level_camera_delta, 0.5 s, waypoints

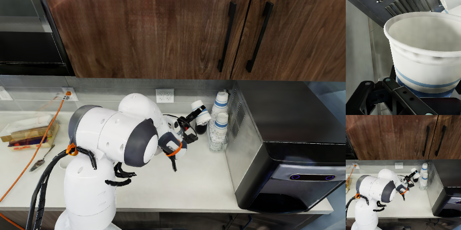R 162 652 752, 74 -21 64, -22 83 52, 73. Camera 1004, 1 68 73, 100 -2 0

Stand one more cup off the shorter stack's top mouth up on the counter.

R435525461454497471499
